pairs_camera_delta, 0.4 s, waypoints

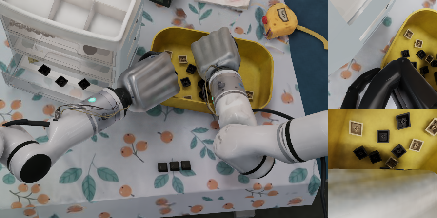R 104 -74 982, 2 36 93, -35 -87 34, 29, tips -11 97 114, -27 123 138, -27 80 81, -39 88 64, -56 85 55. L -28 -51 925, -6 3 100, 93 -36 7, 3, tips 1 100 106, 23 108 136, 24 80 83, 37 88 66, 53 88 56. Camera 866, 11 -41 -90

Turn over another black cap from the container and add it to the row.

R: position x=-3 y=+1 z=+11 rotation rx=+1.5 ry=+4.1 rz=-3.5 grip=+7 index index_x=+0 index_y=+0 index_z=+0 | L: position x=+0 y=+0 z=+0 rotation rx=+0.1 ry=+0.1 rz=+0.0 grip=-3 thumb thumb_x=+0 thumb_y=+0 thumb_z=+1 index index_x=+0 index_y=+0 index_z=+0
